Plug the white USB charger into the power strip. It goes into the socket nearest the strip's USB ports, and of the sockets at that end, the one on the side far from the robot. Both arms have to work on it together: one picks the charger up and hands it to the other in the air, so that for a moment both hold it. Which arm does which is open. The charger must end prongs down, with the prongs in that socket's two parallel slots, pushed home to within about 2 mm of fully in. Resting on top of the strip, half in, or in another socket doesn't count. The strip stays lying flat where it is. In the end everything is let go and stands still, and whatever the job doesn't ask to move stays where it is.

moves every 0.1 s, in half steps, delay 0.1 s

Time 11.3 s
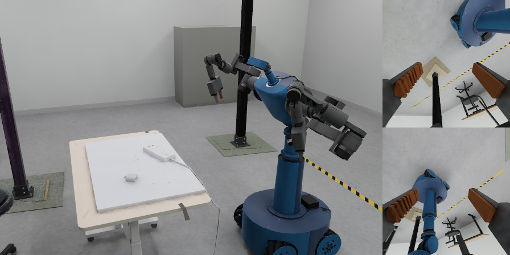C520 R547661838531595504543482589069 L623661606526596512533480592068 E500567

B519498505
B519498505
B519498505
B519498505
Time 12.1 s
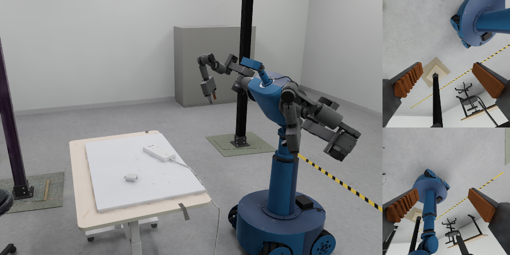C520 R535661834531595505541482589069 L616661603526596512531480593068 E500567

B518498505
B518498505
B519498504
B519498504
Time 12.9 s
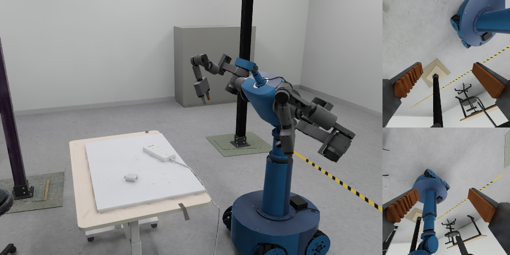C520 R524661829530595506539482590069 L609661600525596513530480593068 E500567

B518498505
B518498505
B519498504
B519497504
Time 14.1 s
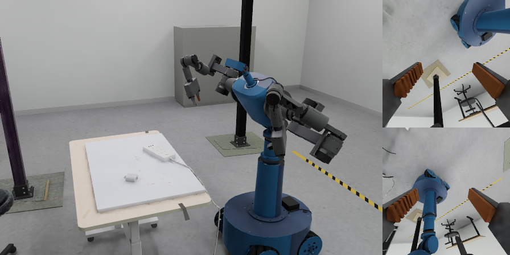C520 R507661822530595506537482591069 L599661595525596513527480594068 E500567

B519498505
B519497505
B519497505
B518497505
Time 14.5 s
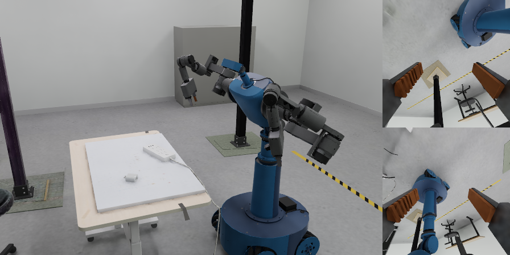C520 R502661819530595507536482592069 L595661593525596514526480594068 E500567

B518498504
B518498505
B518498505
B519498505
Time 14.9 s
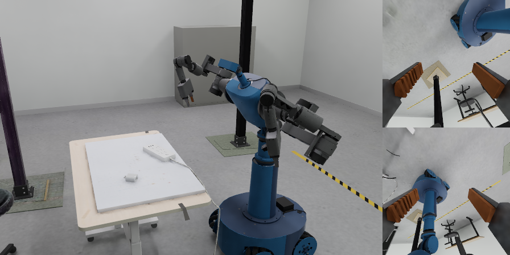C520 R496661817530595507535482592069 L592661592525596514525480595068 E500567

B519498505
B519498505
B518498504
B518498504
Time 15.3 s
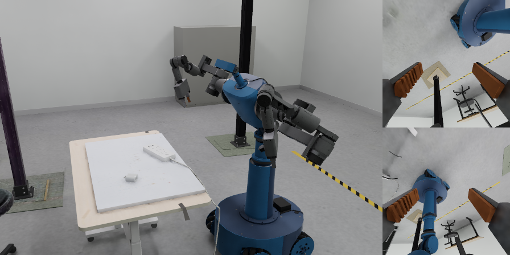C520 R491661814530595507534482592069 L588661590525596514524480595068 E500567

B518498505
B518498505
B519498505
B519498505
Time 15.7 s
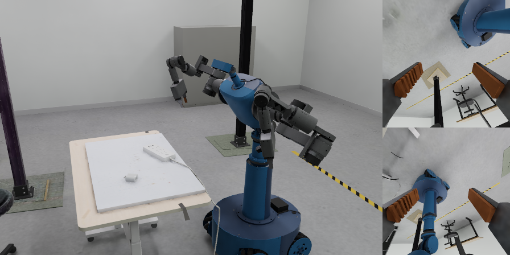C520 R485661811530595508533482593069 L585661588525596514523480595068 E500567

B519498504
B519499504
B518499505
B518499505
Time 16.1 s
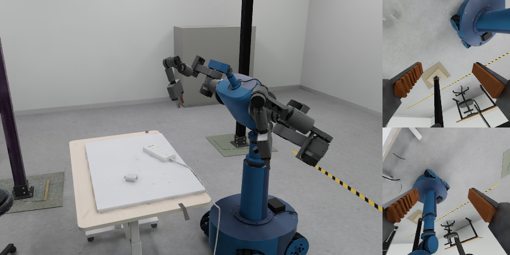C520 R480661809530595508532482593069 L581661587524596515523480595068 E500567

B518499505
B518499505
B519499505
B519499505
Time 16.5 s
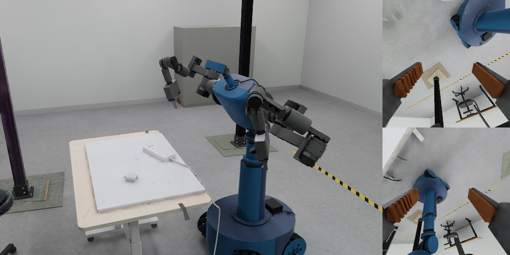C520 R474661806530595508532482593069 L578661585524596515522480596068 E500567

B519499504
B519498504
B518498505
B518498505
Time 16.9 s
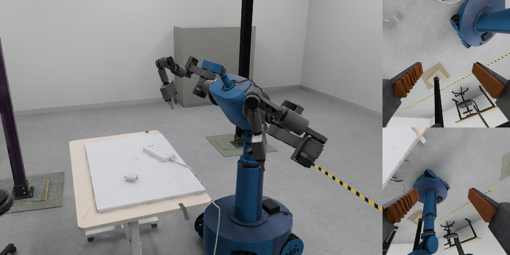C520 R469661803530595508531482593069 L575661583524596515521480596068 E500567

B518499505
B518499505
B519499504
B519499505
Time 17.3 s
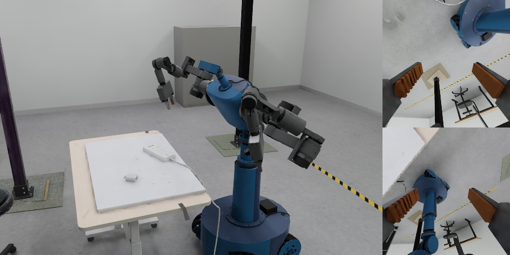C520 R464661800530595509530482594069 L572661581524596515520480596068 E500567

B519499505
B514499503
B509500502
hold
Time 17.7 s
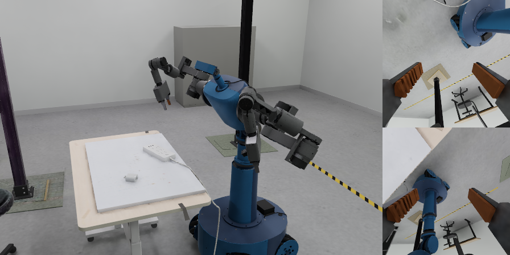C520 R459661798530595509529482594069 L569661579524596515519480596068 E500567

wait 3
B504501494
B507502489
B511503484
B512504483
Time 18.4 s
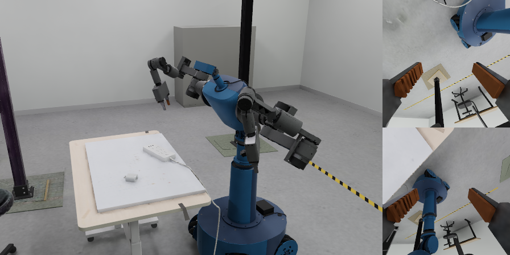C520 R458661798530595509530482594069 L566661579524596515520480596068 E500567

B513504480
B513504480
B513504480
B513504480
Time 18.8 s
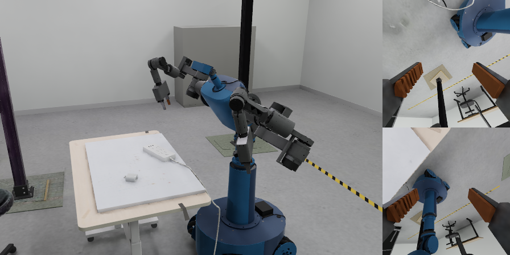C520 R459661800530595508533482593069 L558661577525596514524480595068 E500567

B513505480
B513505480
B513505480
B513504480
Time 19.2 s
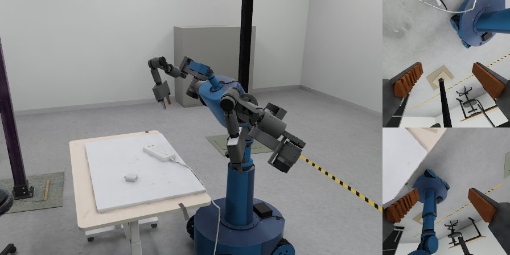C520 R459661802530595506537482591069 L550661575525596513527480594068 E500567

B513504480
B513504480
B513504480
B513504481
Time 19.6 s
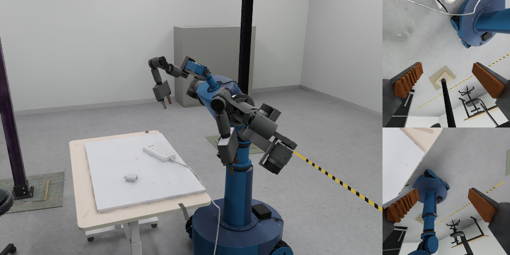C520 R460661804531595505540482590069 L542661574526596512531480593068 E500567

B513504481
B513505480
B513505480
B513505480
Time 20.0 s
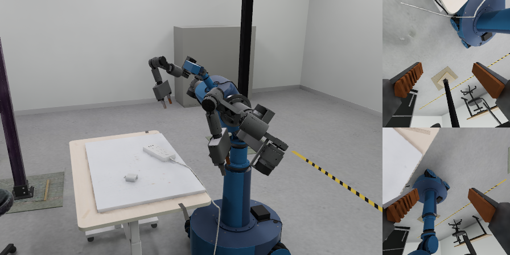C520 R460661806531595504544482588069 L533661573526596511534480592068 E500567

B513504480
B513504480
B513504480
B513504480
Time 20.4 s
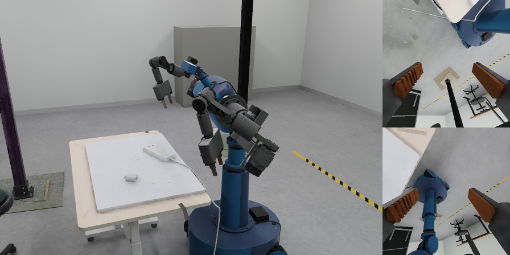C520 R461661808531595503547482586069 L525661572526596510538480590068 E500567

B513504480
B513505480
B513505480
B513505481
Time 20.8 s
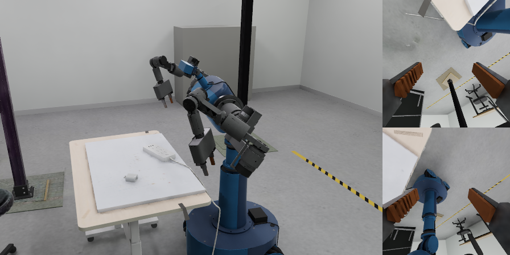C520 R461661810531595502551482584069 L516661572527596509541480589068 E500567

B513504481
B513504480
B513504480
B513505480
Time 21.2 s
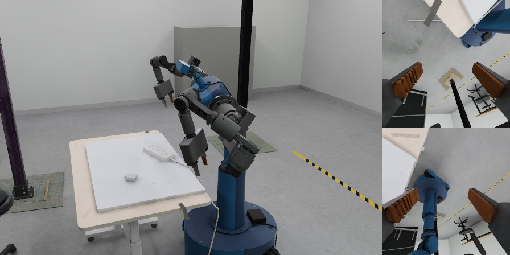C520 R462661812531595500554482582069 L508661572527596508545480587068 E500567

B513505480
B513505480
B512504480
B512504480
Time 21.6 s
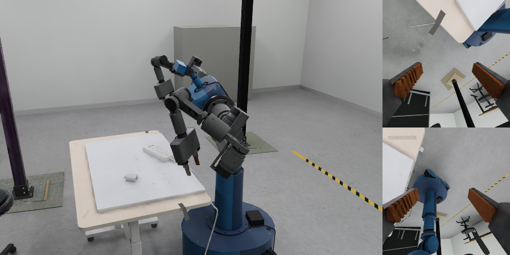C520 R463661814531595499557482580069 L499661572527596507548480585068 E500567

B512504481
B513505481
B513505480
B513505480
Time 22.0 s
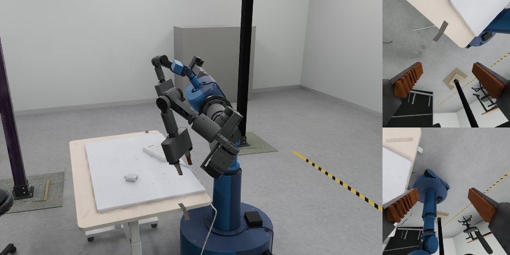C520 R464661816531595498560482578069 L491661573528596506551480583068 E500567

B513504480
B513504480
B513504480
B513505480
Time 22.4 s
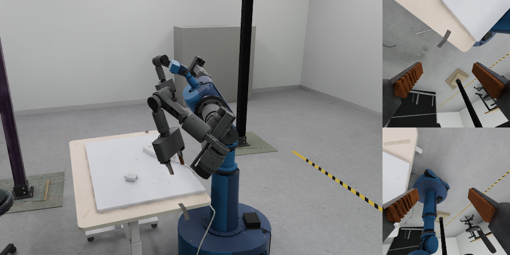C520 R465661818531595497563482576069 L483661574528596505554480581068 E500567

B513505480
B513505481
B513505481
B513504481
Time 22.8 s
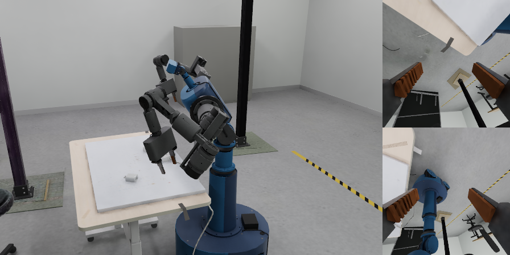C520 R466661819531595496566482573069 L474661575528596504557480579068 E500567

B513504480
B509503486
B505502491
hold
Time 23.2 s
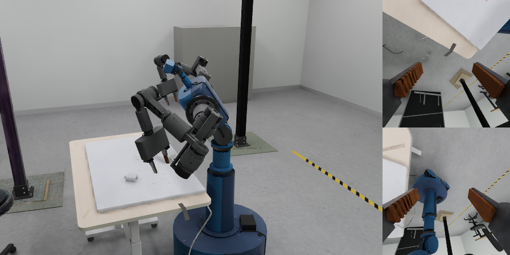C520 R467661821531595495568482571069 L467661577528596503560480577068 E500567

hold
hold
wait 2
L484506520498496500500
L466512542498494502500
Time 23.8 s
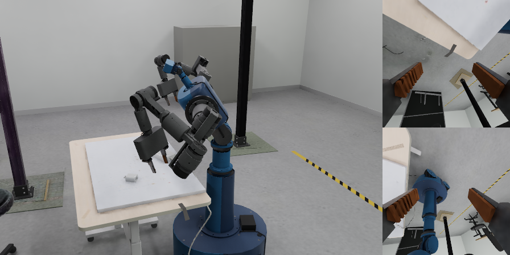C520 R467661821531595495568482571069 L466661578528596503559480579068 E500567

L445518567496490504500
L431524585492484504500
L425526593490484504500
L423528597490482504500
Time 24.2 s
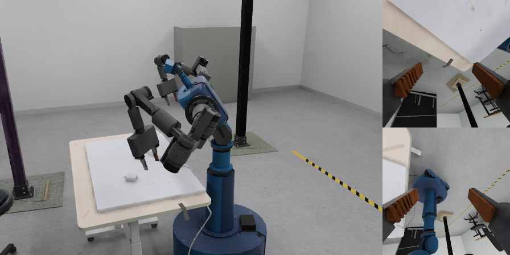C520 R467661821531595495568482571069 L452666595525597501550486586068 E500567

L423528599492482504500
L423528597492482506500
L421530597492480506500
L423532599492480506500
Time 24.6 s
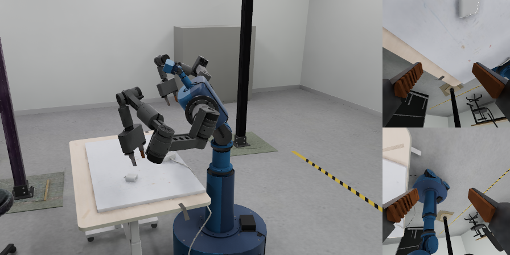C520 R467661821531595495568482571069 L435672615521598499536494593068 E500567

L427538595492484506500
L431544591492486504500
L449552567496490502500
L465560548498496502500
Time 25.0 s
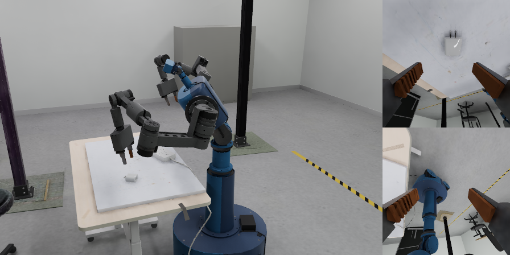C520 R467661821531595495568482571069 L421681634518598496526499597068 E500567

L486554524
L498544508
L500524500
L500506500
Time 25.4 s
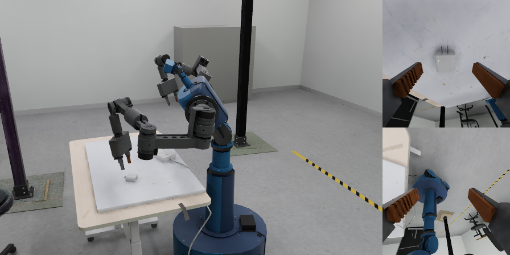C520 R468661821530595494569482571069 L419690637518598496525500597068 E500567

hold
hold
L508512494500498500500
L518526490
L522540488500496500500
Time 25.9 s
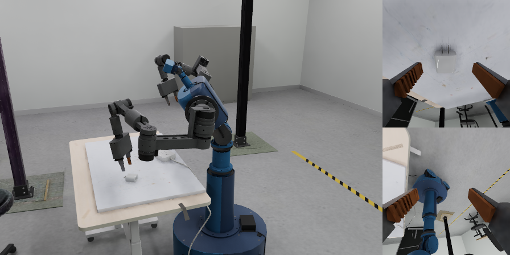C520 R468661821530595494569482571069 L420692636517598496524500597068 E500567

L520546488
L514544492
L510540496
L506530498
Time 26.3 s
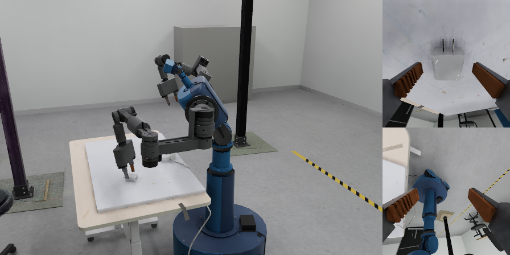C520 R468661821530595494569482571069 L424702634517598496523500597068 E500567

L504522498
L502512500500500500460
L500502500500500500460
L500500500500500500460
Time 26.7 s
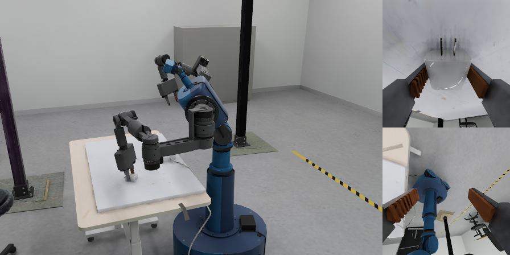C520 R468661821530595494569482571069 L424704634517598496523500597047 E500567

L500500500500500500460
L500500500500498500460
hold
hold
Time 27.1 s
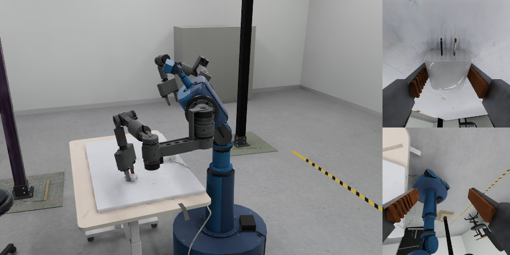C520 R468661821530595494569482571069 L424704634517598496522500597047 E500567

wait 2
R492500472494496502500 L500474500
R484500446490492504500 L500448500
R474498414482486506500 L502422514508482500490
R467496388474482510500 L504406530516462502490
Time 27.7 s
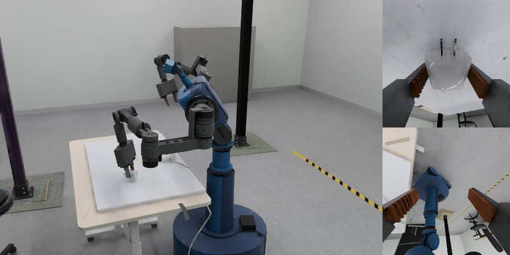C520 R465661811529595488565490575069 L424695636518598499516498599047 E500567

R465494380470480512500 L508422552520448500490
R465494376468478514500 L510438568524438498490
R465496376468478518500 L514456574526436494490
R465496376468476520500 L512468574528438490490
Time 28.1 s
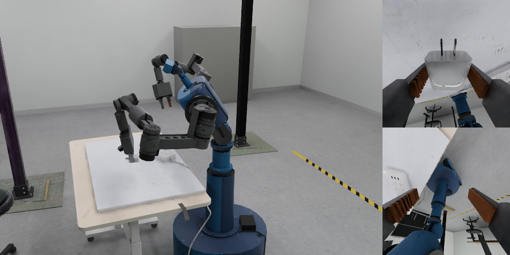C520 R456660784521593469552516584069 L426681649514596523471482594047 E500567

R463496376468476522500 L512476574528442486490
R465496376468478522500 L512482574528440484490
R465496376468478524500 L512484576528442480490
R465496376470478526500 L512484576530444476490
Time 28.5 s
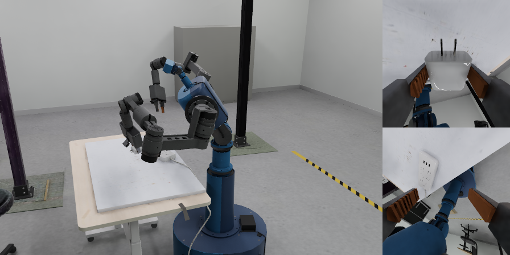C520 R448659757512586450532544584069 L428676665509587548430471566047 E500567

R465496376472480526500 L514484576530446472490
R465496378474482526500 L514484576530448468490
R467496382476484524500 L514484580532450466490
R468496382478486524500 L514484586534454464490
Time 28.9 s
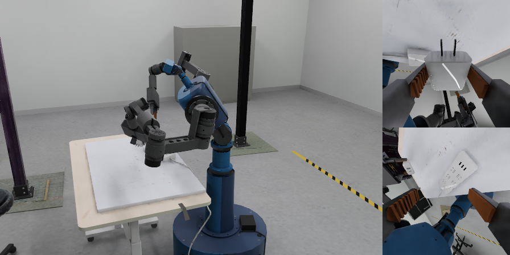C520 R441658731505576435510564576069 L431673683504572570405481525047 E500567

R474498400486490518500 L514484580528462466490
R480498416492494512500 L514484574524470470490
R486498440496496506500 L512490556516484484490
R490500458 L508494538506494494490
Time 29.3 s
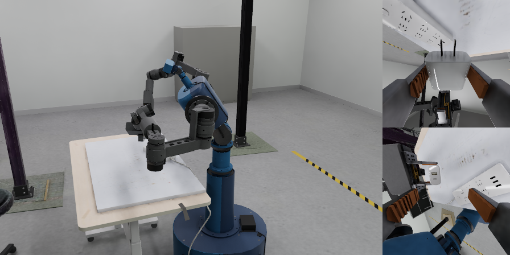C520 R436657713501571429499571571069 L433670697500558582400500500047 E500567

R496500480 L504496518
R500500494 L502498506
hold
hold
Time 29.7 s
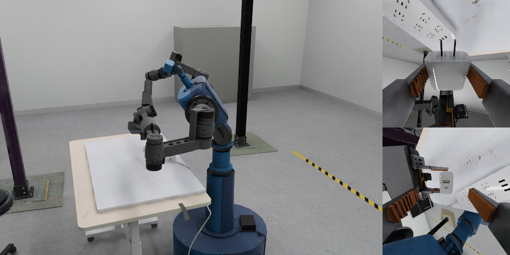C520 R435657710501571429499571571069 L435670700500558582400501500047 E500567

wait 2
R500514490498500500480
R498526478498500500480
R500534470500500500493
R500540466
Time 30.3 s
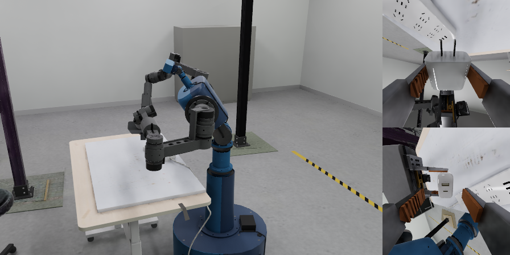C520 R435662707501570429499571570051 L435670700500558582400501500047 E500567

R500536468
R502528470
R502520478
R502516484
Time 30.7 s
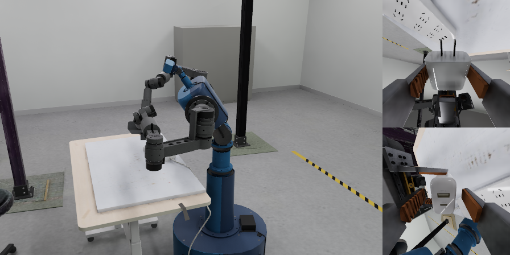C520 R435668701501570429499571570051 L435670700500558582400501500047 E500567

R502508492500500498460
R502502496500500498460
R500500498500500500473
R500500500500500500473
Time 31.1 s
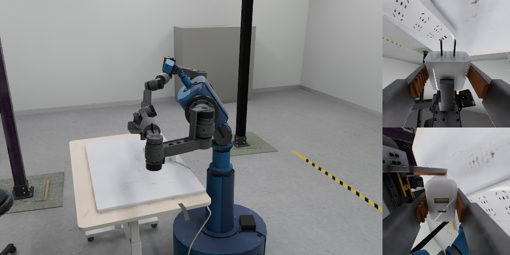C520 R435669700501571429499571571028 L435670700500558582400501499047 E500567

R500500500500500500473
hold
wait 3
L500500500500500500522
L500500500500500500522
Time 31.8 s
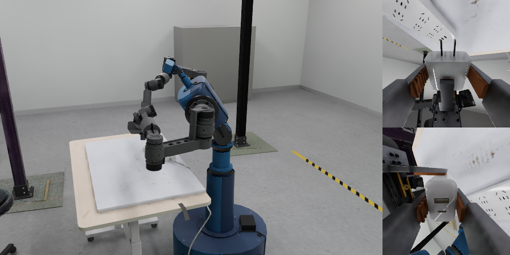C520 R435669700501570429499571570028 L434670700500558582400501499054 E500567

L500500500500500500514
hold
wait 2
L500486480
L500472460
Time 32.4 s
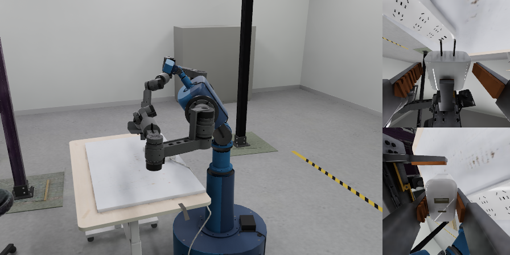C520 R435669700501570429499571570028 L435669699500557582400501499069 E500567

L498458444
L500450436
R508506514514512490490 L500450446
R514512528528524478490 L498454454
